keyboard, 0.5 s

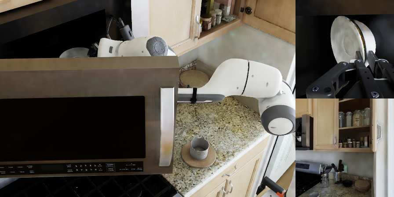R -208 683 1001, -69 50 53, 39 86 -31, 18. Camera 1353, 0 65 76, 100 0 0

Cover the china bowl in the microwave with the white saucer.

> d19 r11 s13 x1
